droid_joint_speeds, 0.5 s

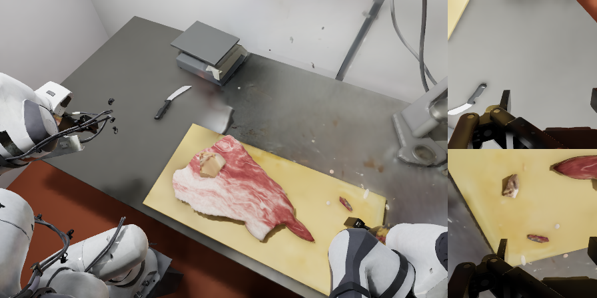R joints -12 -39 -4 -163 -1 138 -2, 369 -353 267, 24 -2 -97, 25 97 4, 87. L joints 49 -42 0 -155 -6 129 9, 268 549 336, 24 16 -96, -66 75 -4, 88. Camera 101 -40 988, 43 21 -88, 44 -90 0

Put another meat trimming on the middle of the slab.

[-0.13, 0.96, 0.00, 0.25, -0.01, 0.30, 0.26, 0.00, 0.28, 0.36, 0.11, 0.47, 0.19, 0.02, -0.10, 0.00]
